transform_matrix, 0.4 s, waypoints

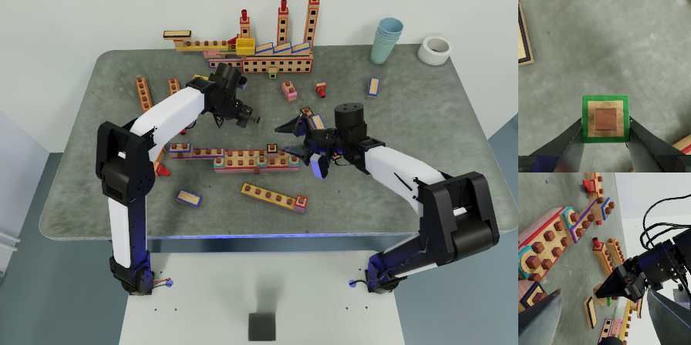R 330 -62 167, 27 90 -35, 21 30 93, 65. L 458 58 103, 42 -23 -88, -48 -88 0, 31. Camera -125 -9 823, 48 1 -88, -1 -100 -1
right matrix: -0.937 0.215 0.274 0.330 0.330 0.299 0.895 -0.062 0.110 0.930 -0.351 0.167; gripper: 0.065
left matrix: 0.769 -0.479 0.423 0.458 -0.419 -0.878 -0.232 0.058 0.482 0.001 -0.876 0.103; gripper: 0.031

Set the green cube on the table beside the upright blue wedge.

right matrix: -0.937 0.215 0.275 0.330 0.331 0.299 0.895 -0.063 0.110 0.930 -0.352 0.167; gripper: 0.066
left matrix: 0.826 -0.321 0.464 0.308 -0.280 -0.947 -0.156 0.110 0.489 -0.002 -0.872 0.105; gripper: 0.000
